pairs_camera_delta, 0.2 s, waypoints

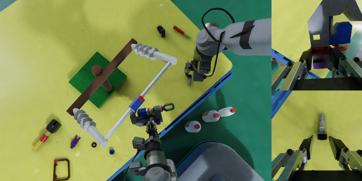R 263 -74 971, 0 28 96, -100 -7 2, 38. L 69 119 844, 4 -56 83, -23 -81 -53, 34. Camera 957, 0 -19 -98

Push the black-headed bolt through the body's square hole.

R: position x=-3 y=-3 z=-1 rotation rx=+0.3 ry=-0.4 rz=+0.2 grip=-2 | L: position x=+0 y=+0 z=+0 grip=-34
